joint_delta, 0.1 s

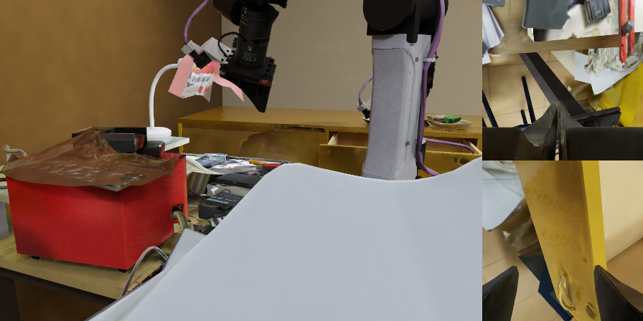R joints -94 48 29 -35 -17 -86, 1 -446 93, 25 -57 -78, -12 -82 56, 56. L joints -28 90 92 -65 10 -42, 281 3 232, 31 -37 -88, 13 -90 42, 0. Camera 1 770 321, 37 -90 -24, -92 -39 0

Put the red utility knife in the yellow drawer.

R652468529465445625501 L454548471585544390500
